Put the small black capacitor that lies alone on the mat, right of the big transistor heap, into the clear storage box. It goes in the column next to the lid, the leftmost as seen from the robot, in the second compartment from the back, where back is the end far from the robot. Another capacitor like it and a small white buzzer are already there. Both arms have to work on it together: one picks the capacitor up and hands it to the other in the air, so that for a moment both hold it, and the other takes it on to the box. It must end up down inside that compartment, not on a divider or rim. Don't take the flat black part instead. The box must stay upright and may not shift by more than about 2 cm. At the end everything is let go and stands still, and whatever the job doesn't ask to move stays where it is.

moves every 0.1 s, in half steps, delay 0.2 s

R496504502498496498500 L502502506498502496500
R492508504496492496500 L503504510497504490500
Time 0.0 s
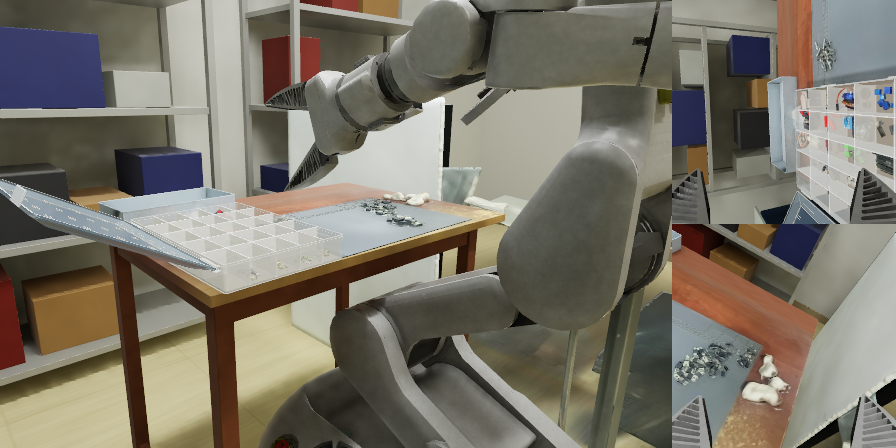C515 R573507523448562559546462580118e692473475 L478519434439537571523593471119e594482319

R487510513494486494488 L503500520497506484487e432538472
R483514515490482495488e497474520 L504500528495506480487e410554473
R487510515492486494495e501470518 L501496526495508484494
R488524505490484493491 L499494526495508484491
R485522511489480491491 L502498528493508480491
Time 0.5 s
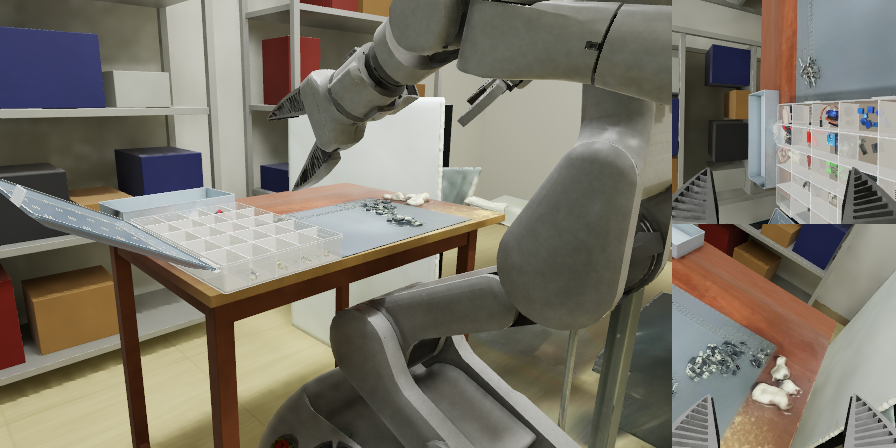C515 R570509525444567549536466587106e690471478 L480522438448547571534588466105e583490317

R485516513490482493500e488474529 L500492530495506480495
R483514513490484493491e490468527 L498490532497506482490
R482524507487482491491 L500492532497508480490e379544519
R482522509488482493500 L498496530495508480495e355516494
R482520507488482493491 L498498528493508482490
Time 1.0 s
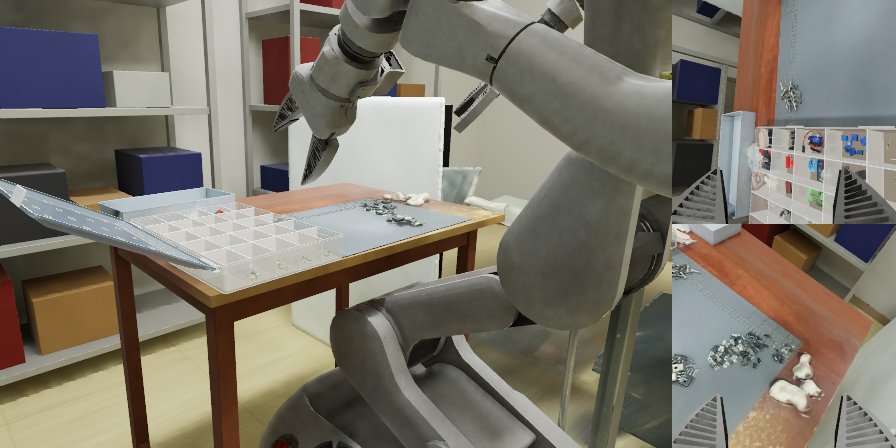C515 R567514527443575533519473594090e688466484 L483523444464560571548577458088e561504322

R482518509488480493491 L502500528493508480490
R482518509490480493500 L501506522493508480500e344434477
R482520507490482493491 L495504522491506482490
R482522505488480493491 L497504524491508480490
R484520507488482493495 L499502524493508480495e407450519
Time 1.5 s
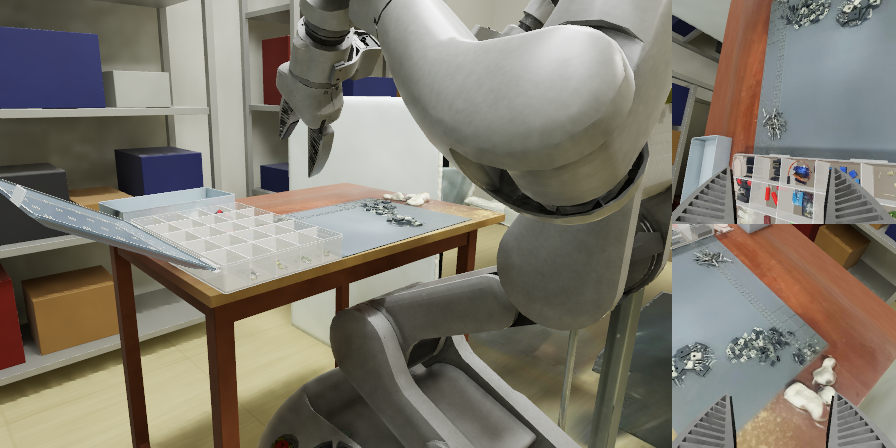C515 R562519529444581516501482598076e683460491 L485524451482570570559564451073e524498318

R484520509489482491490 L495500524493506480490e417450523
R479508515492482492490 L495500526493506480490
R466484530496480496500e443526557 L495500526493506482500
R458478540499484490490e422528573 L497500524495506482490e443462527
R454480543503486484490e396542580 L497500522495506482490e447458527
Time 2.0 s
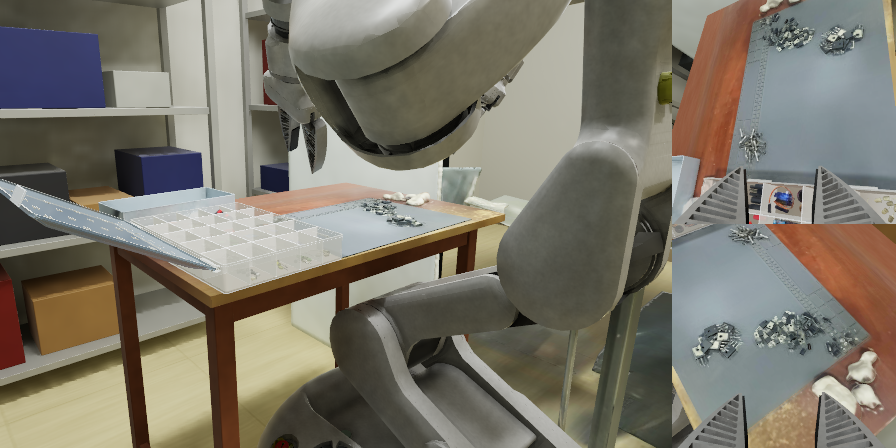C515 R562529527450586498487494599058e676460497 L487526457501576565566548442055e502488324

R448480541507488478495e375544587 L495502522493506482500
R442474531507488482500e378532581 L493498518495504488500
R433472526509486477489e367516584 L495494518495504486490
R429468526511486475489e364496582 L505500520495506482490e459456524
R431468526513488475500e370478574 L497498522495504484496e459450524
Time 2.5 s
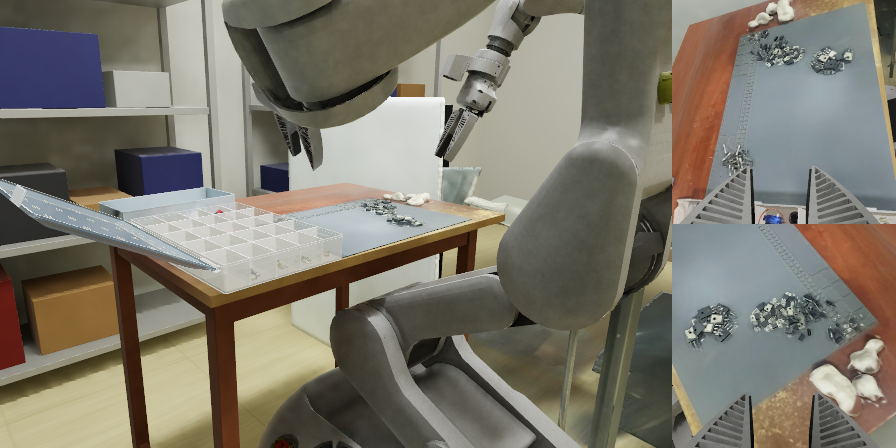C515 R561534531459591494483498598045e666467505 L488527462517578560569534436042e491481332

R440464529513492481500e391464560 L489498517495504490500
R448464531511494485490e411458547 L493494518497504490490
R458466530510496491490 L501496518497504488490e473468524
R471482520508498492495 L501494518497504488495e473460522
R481494511503498490500 L489494517498504492500
